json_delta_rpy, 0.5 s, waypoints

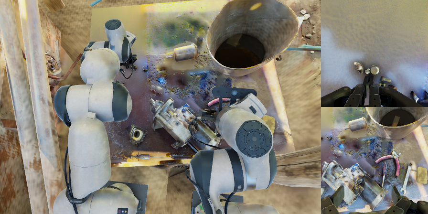R 343 -151 388, 44 1 -90, 1 -100 0, 89. L 694 291 13, 0 0 -100, 26 -97 0, 7. Camera 94 3 1139, 32 6 -95, 11 -99 -3

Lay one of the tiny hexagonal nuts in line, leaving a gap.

{"left": {"position": {"x": 0.7, "y": 0.9, "z": 34.2}, "rotation": {"roll": 0.2, "pitch": -0.3, "yaw": 0.1}, "grip": 0.01}}
